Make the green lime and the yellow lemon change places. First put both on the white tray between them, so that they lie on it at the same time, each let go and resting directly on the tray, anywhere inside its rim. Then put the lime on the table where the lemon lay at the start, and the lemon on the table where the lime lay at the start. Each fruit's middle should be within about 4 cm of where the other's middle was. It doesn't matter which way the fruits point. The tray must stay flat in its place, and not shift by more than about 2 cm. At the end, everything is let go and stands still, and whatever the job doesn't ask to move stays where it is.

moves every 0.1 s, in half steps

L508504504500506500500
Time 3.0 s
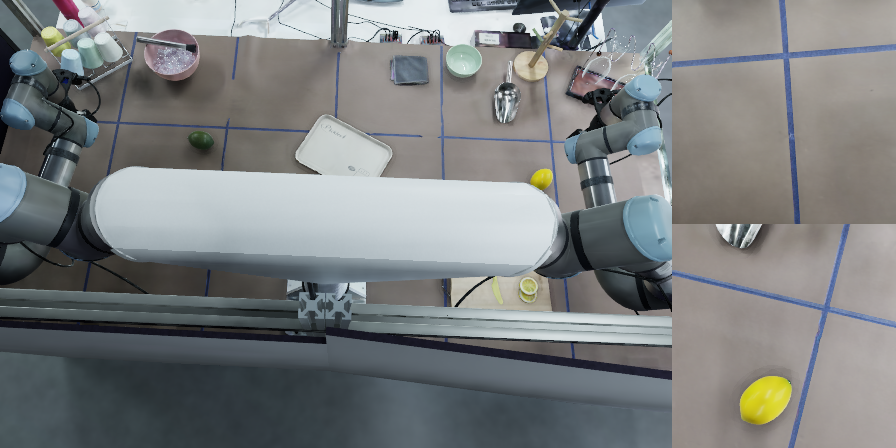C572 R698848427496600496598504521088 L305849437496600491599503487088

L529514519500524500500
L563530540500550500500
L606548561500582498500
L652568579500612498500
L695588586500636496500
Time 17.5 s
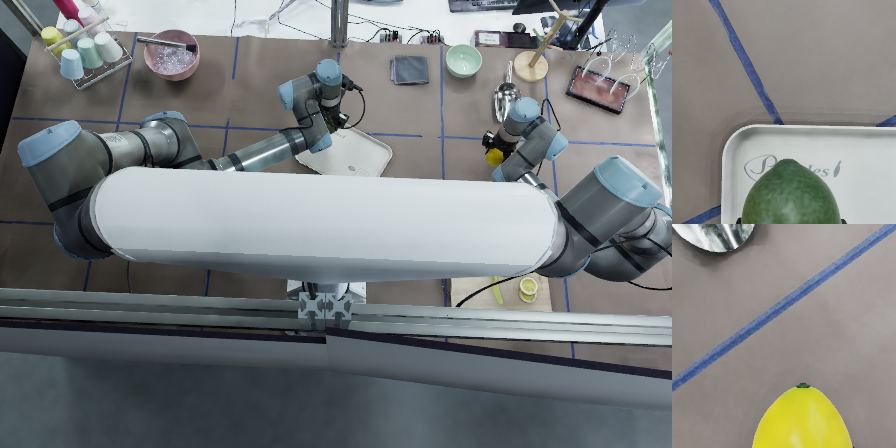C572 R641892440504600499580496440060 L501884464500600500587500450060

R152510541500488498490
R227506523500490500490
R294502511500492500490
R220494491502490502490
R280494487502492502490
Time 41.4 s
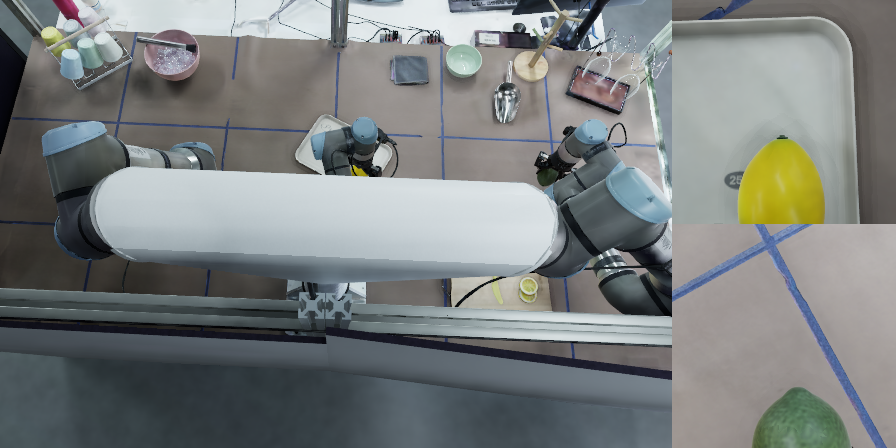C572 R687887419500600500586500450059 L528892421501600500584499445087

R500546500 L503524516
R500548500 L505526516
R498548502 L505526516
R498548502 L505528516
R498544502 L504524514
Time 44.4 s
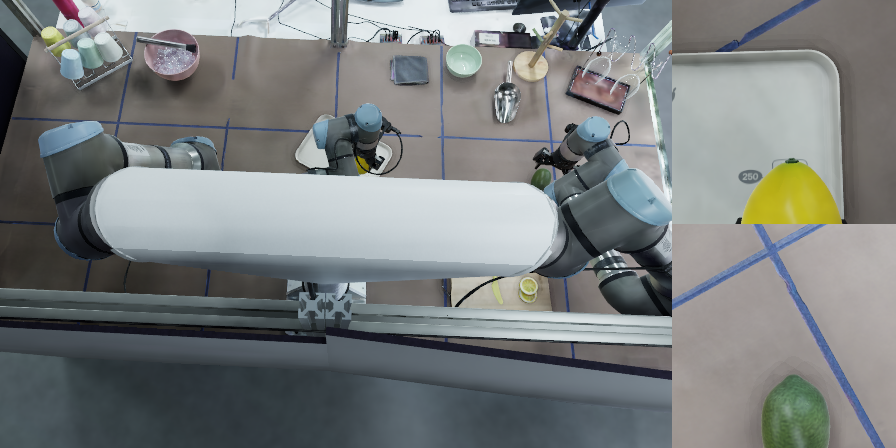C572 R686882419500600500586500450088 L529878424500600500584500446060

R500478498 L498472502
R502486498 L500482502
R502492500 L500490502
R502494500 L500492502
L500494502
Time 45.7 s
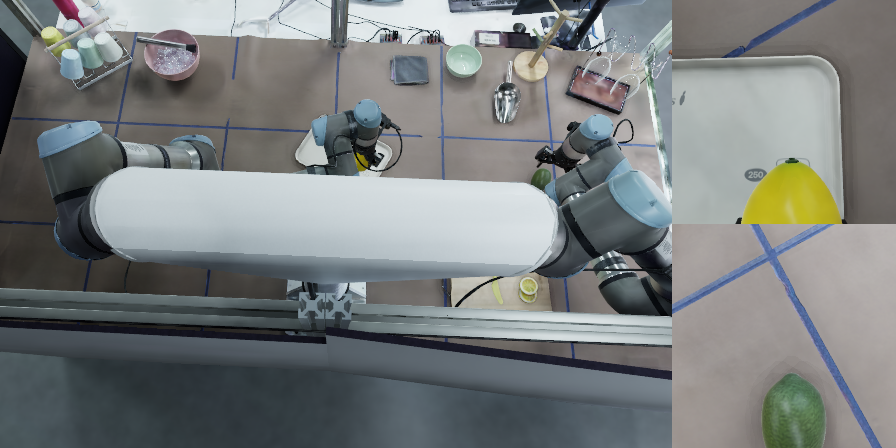C572 R687879419500600500586500450088 L527875426501600500584500446060

L262588624500500504490
L286576607
L214582629
L279560595
L200562608500498502490
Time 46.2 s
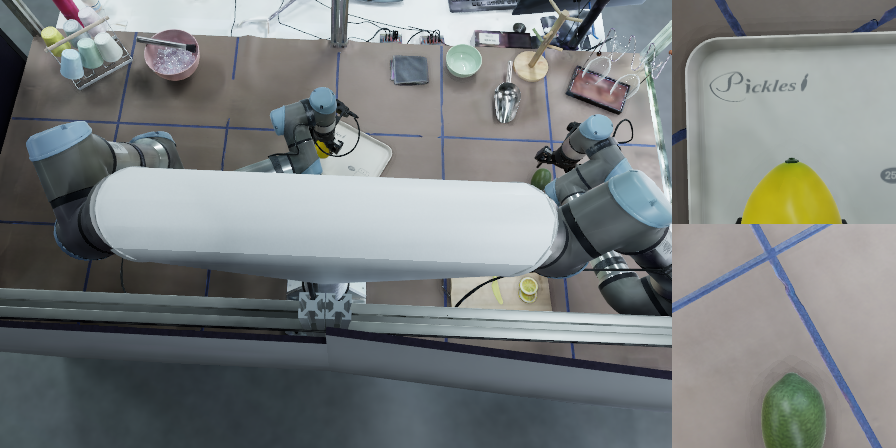C572 R687879419500600500586500450088 L493886443499600500584501446060

L265546580
L185544588500496502490
L254530564
L180524562
L251514542
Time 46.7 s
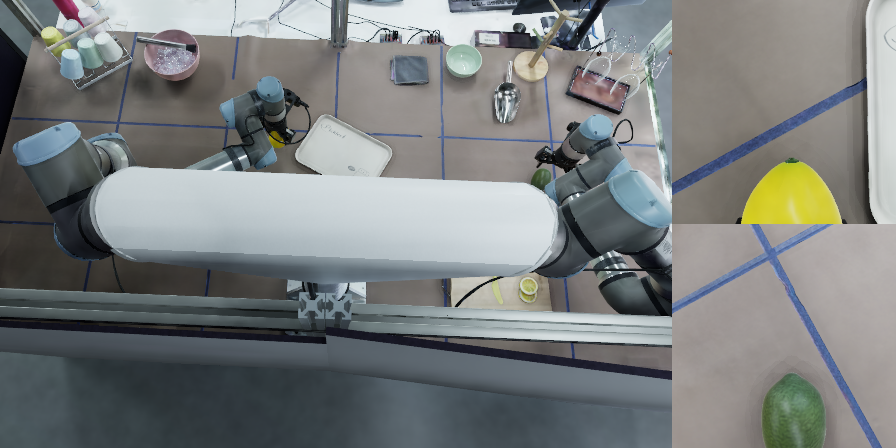C572 R687879419500600500586500450088 L452892455498600500585502447060

L191506534500496500490
L263502520
L222492509
L292492501
L268486488500496498490
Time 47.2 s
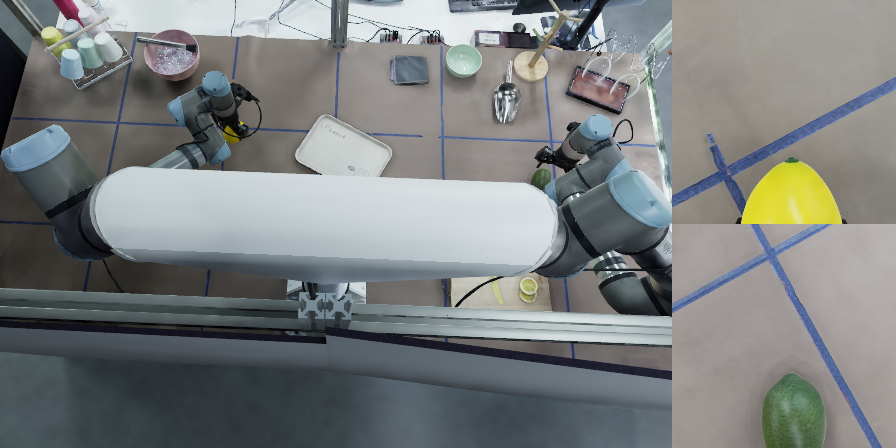C572 R687879419500600500586500450088 L414892459498600500586501448060

L279482479
L309482478
L361486479
L412490485
L452496490
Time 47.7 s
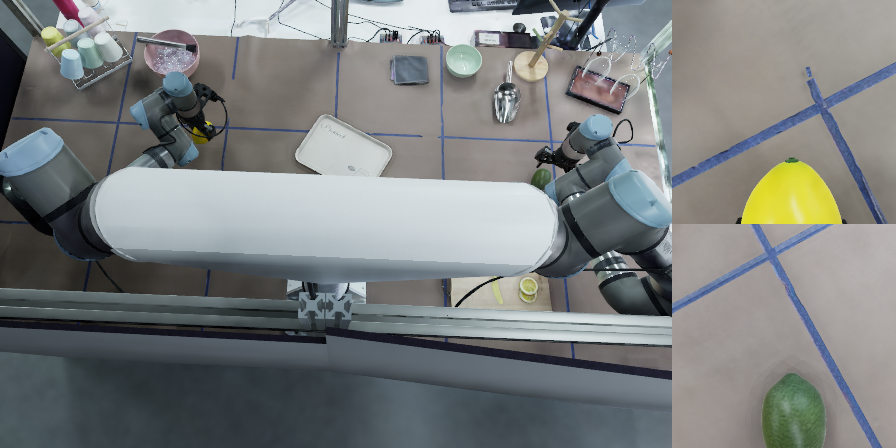C572 R687879419500600500586500450088 L389890456499600500586501449060

L476498495
L488500498
L492502498
L496502498
hold
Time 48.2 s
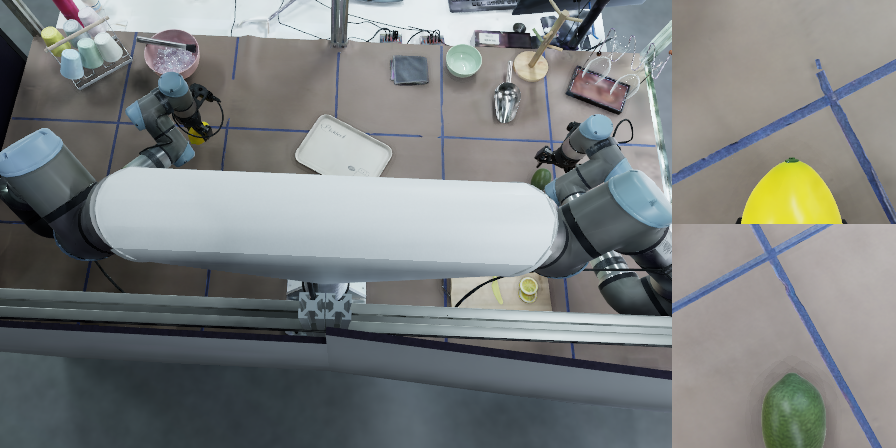C572 R687879419500600500586500450088 L387889456499600500586501449060

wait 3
L502512500
L502524500500500498490
L502536500
L502544498
L502548500
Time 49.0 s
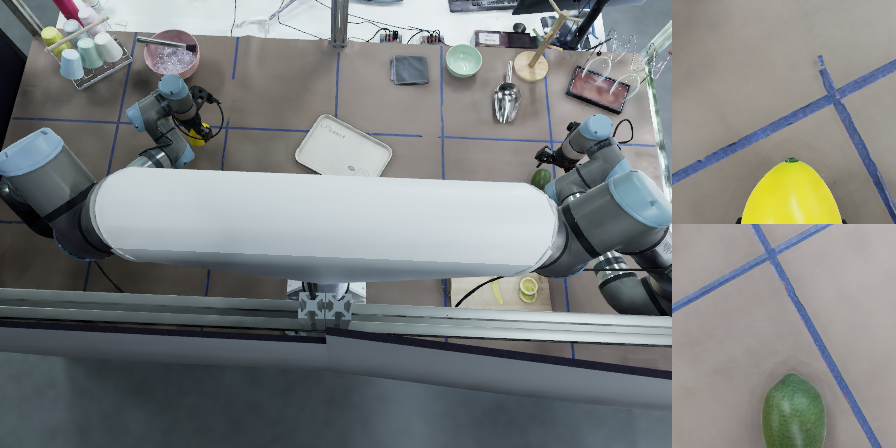C572 R687879419500600500586500450088 L386893456500600500586500450060

L502544498
L502536500
L504530500
L504520500498500500528
L504514500498500500528
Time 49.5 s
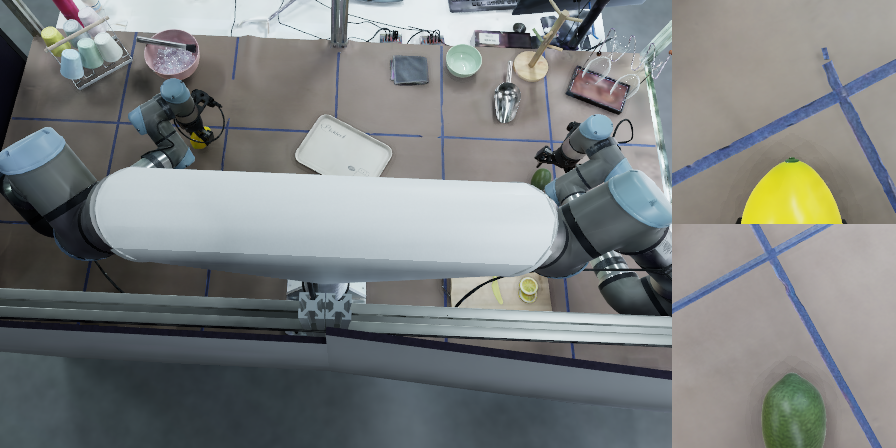C572 R687879419500600500586500450088 L386898456500600500586500450060

L502508500498500500528
L502506498498500500528
L502504498500500500518
hold
L502490498
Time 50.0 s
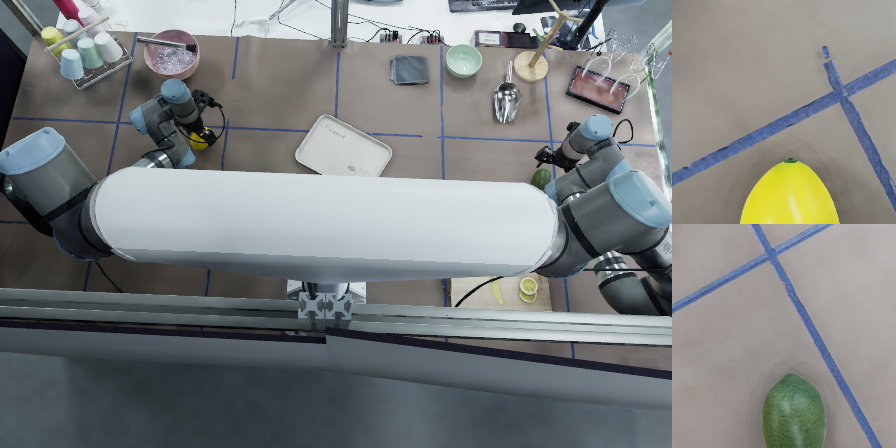C572 R687879419500600500586500450088 L387899456500600500586500450088

L502478500
L502464500
L498456500
L496450502
L496448502
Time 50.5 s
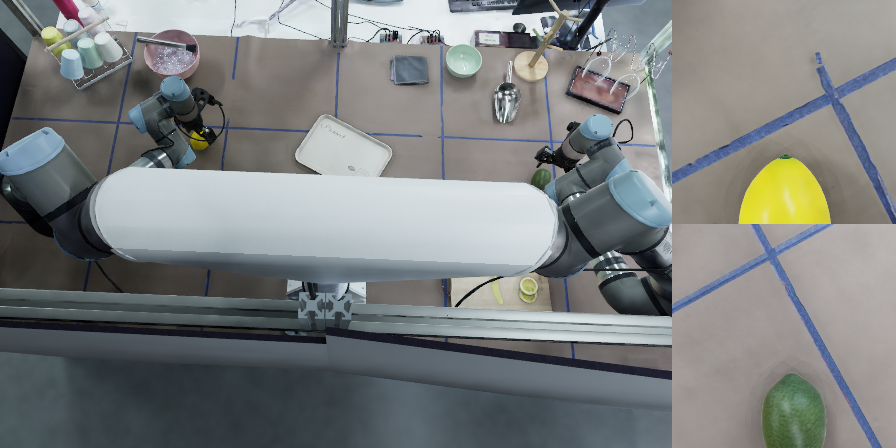C572 R687879419500600500586500450088 L387894456500600500586500449088

L496456502
L496456502
L496456502
L496452500
L496450500
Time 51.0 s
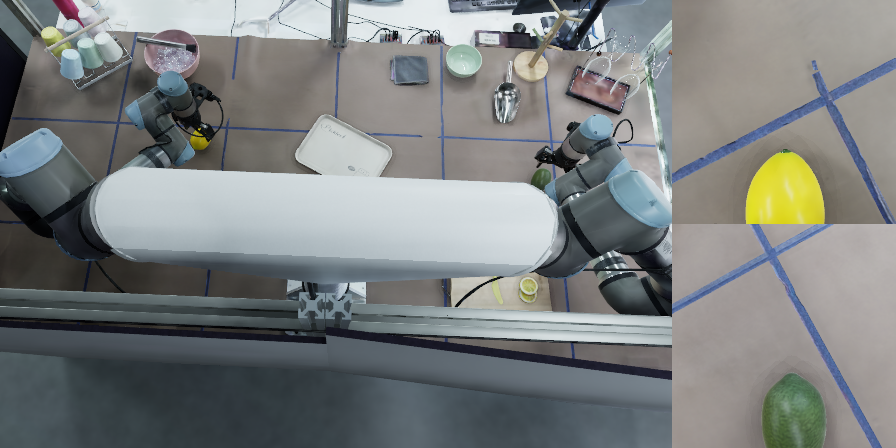C572 R687879419500600500586500450088 L387888456500600500586500449088

L496448500
L496448502
L496456502
L496468502
L496480502
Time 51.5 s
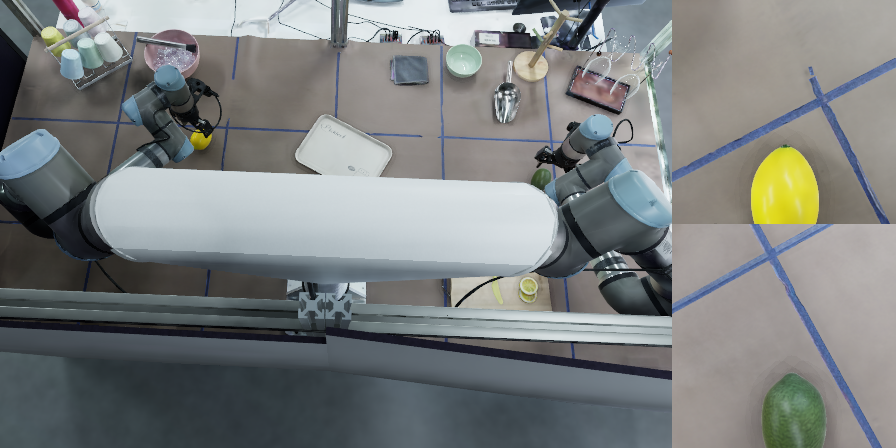C572 R687879419500600500586500450088 L387881456500600500586500449088

L496488500
L496492500
L496494500
hold
hold
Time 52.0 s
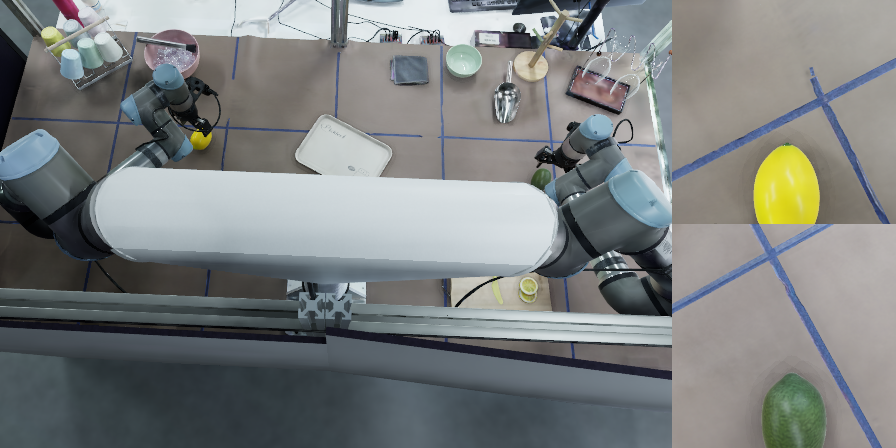C572 R687879419500600500586500450088 L387880456500600500586500450088

hold
hold
hold
hold
hold
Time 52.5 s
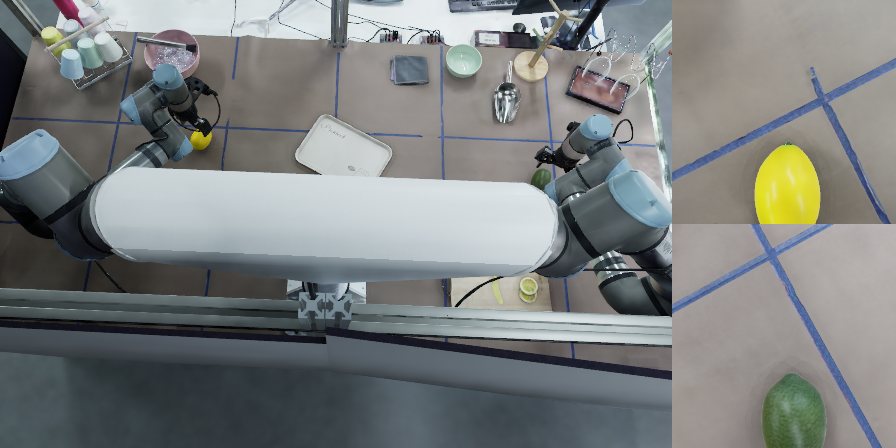C572 R687879419500600500586500450088 L387880456500600500586500450088

hold
hold
hold
hold
hold
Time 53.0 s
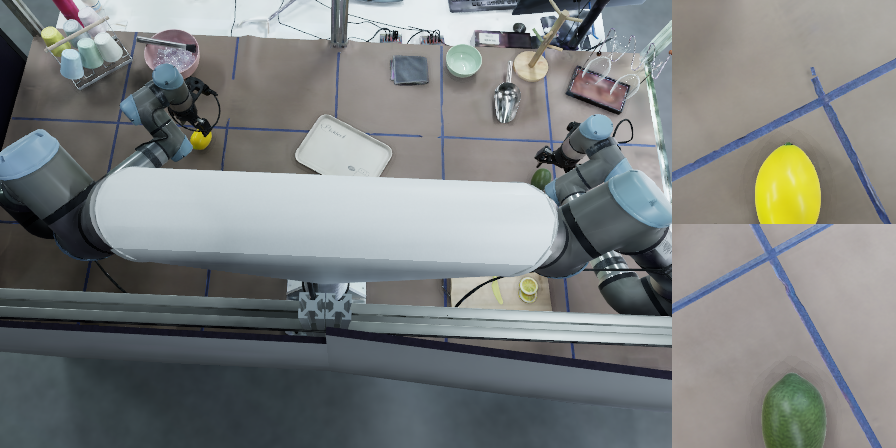C572 R687879419500600500586500450088 L386880456500600500586500450088

hold
hold
hold
hold
hold
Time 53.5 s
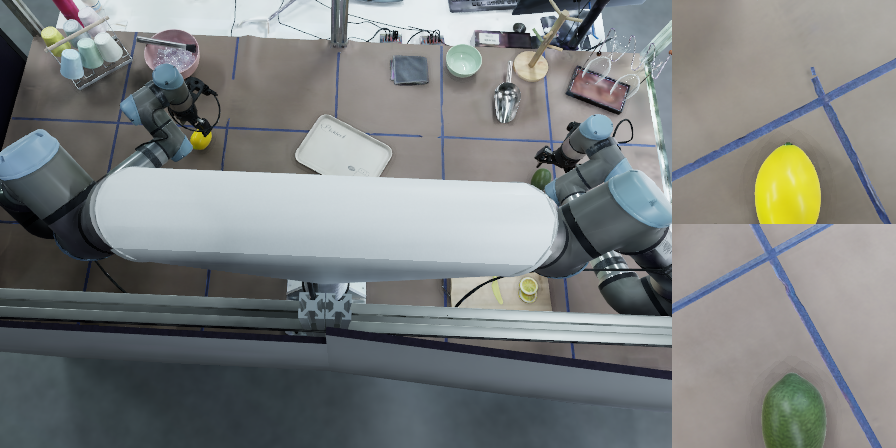C572 R687879419500600500586500450088 L386880456500600500586500450088

done
